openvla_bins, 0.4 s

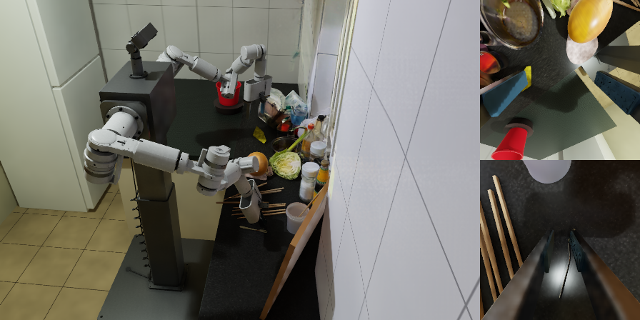R 98 265 1618, 39 75 53, -12 61 -78, 22. L 77 -232 1944, -7 83 55, -72 35 -61, 94. Camera 1165, 0 -83 -56

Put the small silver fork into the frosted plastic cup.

125 127 114 121 143 158 59 128 128 128 128 128 128 255
